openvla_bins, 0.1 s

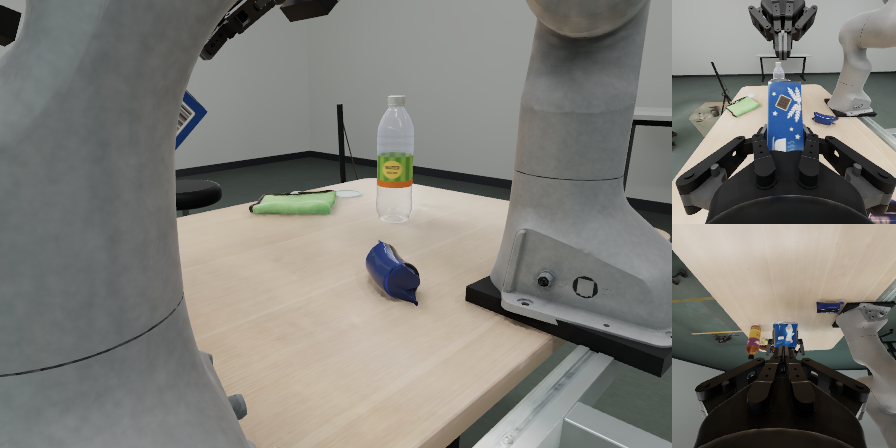R -154 -221 585, -55 81 -22, 62 21 -76, 1. L -234 -100 550, 73 18 66, 62 22 -75, 47. Camera 256, -1 -96 -29

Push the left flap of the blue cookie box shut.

128 128 128 128 128 128 0 128 128 128 128 128 128 142
